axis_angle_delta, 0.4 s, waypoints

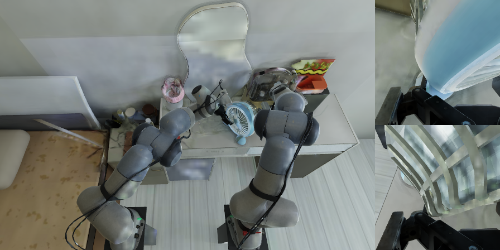R 538 -420 218, -6 69 -72, 97 20 11, 88. L 583 -294 226, -10 -64 -76, -95 -16 26, 87. Camera -122 -17 1369, 51 0 -86, -2 -100 -1

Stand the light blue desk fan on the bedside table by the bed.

right position: 1.0 1.1 -0.4; rotation: 0.98 0.17 -0.12 0.9; gripper: 8.8
left position: -0.7 -1.1 0.2; rotation: -0.95 -0.29 0.14 0.7
